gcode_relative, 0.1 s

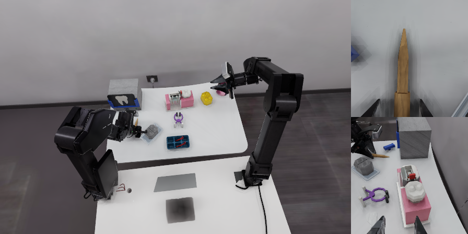R 410 -203 205, 12 93 -35, 99 -13 1, 28. L 304 206 13, 44 -10 -89, -20 -98 1, 35. Camera -115 12 931, 46 -3 -89, -10 -100 -2

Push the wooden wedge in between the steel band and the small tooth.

T1 G91 G1 X0.0 Y0.0 Z0.0 A0.0 B0.0 C0.0 S29.2
T2 G91 G1 X-1.1 Y0.2 Z0.3 A0.1 B0.2 C0.0 S31.1
